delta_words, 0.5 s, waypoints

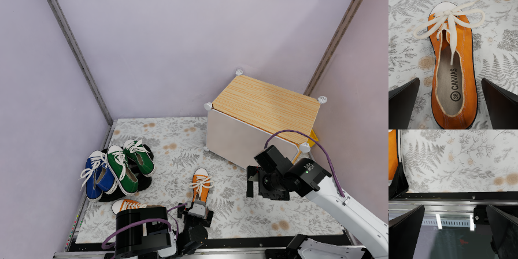R 232 680 287, -10 93 36, 99 13 -5, 87. L 7 851 311, 21 19 96, 97 6 -22, 87. Camera 894, 0 75 66, 100 0 0

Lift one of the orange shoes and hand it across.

R right 0 L right 8 down 13 away 9 cw 1 tipright 3 close 8
